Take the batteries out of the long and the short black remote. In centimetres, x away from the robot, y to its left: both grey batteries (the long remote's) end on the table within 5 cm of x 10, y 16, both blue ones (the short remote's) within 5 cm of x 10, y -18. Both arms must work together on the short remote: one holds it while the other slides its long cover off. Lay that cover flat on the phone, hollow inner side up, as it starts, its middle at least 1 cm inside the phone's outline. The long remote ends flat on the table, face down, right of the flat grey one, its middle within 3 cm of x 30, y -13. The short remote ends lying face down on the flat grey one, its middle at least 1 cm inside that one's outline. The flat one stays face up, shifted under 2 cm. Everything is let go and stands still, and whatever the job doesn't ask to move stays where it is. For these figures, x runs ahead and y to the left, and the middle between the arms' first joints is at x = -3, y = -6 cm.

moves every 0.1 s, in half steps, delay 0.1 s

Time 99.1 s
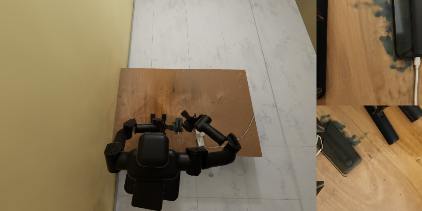C572 R563842314477594524571500570072e616744246 L512879300521598498482502402093e439774281

L498490504
L498496504
L496498504500500500504
L496498504
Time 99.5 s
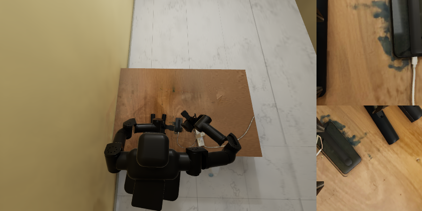C572 R563842314477594524571500570072e616744246 L513878300521598498482502402091e439774281

L496500504e497506494
L496500504e499506494
hold
L496500500
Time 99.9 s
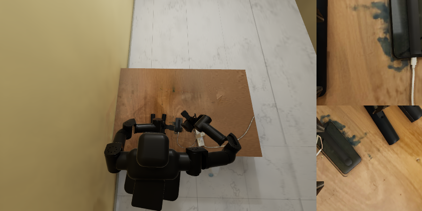C572 R563842314477594524571500570072e616744246 L513877300522598498482502402091e438774281

hold
hold
hold
hold
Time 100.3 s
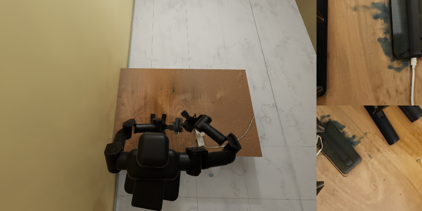C572 R563842314477594524571500570072e616744246 L513877300522598498482502402091e438774281

L498502500500500502514
hold
L502498500500500500509
L506496497
